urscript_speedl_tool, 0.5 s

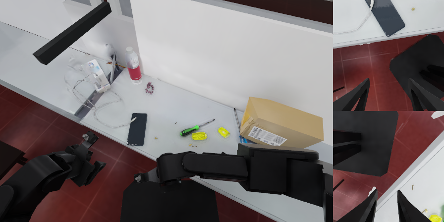R 10 584 60, 0 100 0, -17 0 99, 30. L -230 510 101, 24 90 35, 83 1 -56, 61. Base. Camera 654, 1 87 49, 100 -1 0

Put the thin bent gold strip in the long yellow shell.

speedl(in_tool([0.000, 0.000, 0.000, 0.00, 0.00, 0.00]), a=5) # right
rq_move(179) # right
speedl(in_tool([0.000, 0.000, 0.000, 0.00, 0.00, 0.00]), a=5) # left
rq_move(101) # left
set_base([0.043, -0.023, 0.035])
